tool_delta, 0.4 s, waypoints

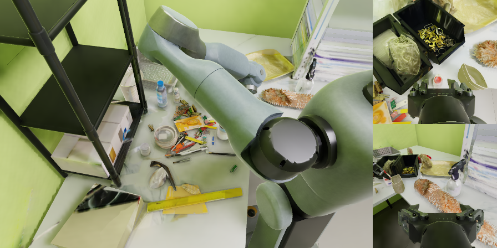R 596 747 675, -46 57 68, 84 4 53, 103. L 218 820 739, 5 91 41, 99 0 -12, 50. Camera 875, 0 80 60, 100 0 0

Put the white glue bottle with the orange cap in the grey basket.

L500499502500500500496
